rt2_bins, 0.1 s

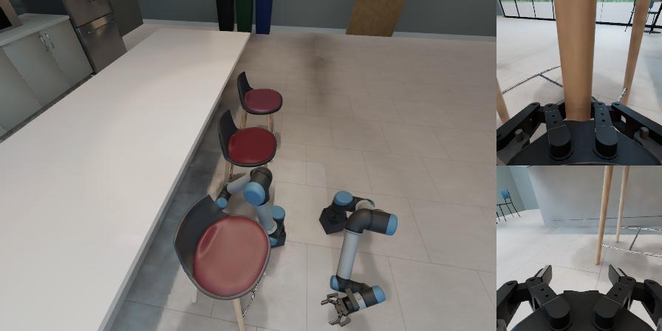R -619 194 342, 0 96 -28, 99 -4 -13, 85. L -94 672 272, -93 2 -37, 1 100 3, 15. Camera -834 661 1746, 68 -17 -71, -25 -97 0

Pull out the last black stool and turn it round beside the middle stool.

0 128 128 128 128 128 128 1 128 127 127 128 128 128 209
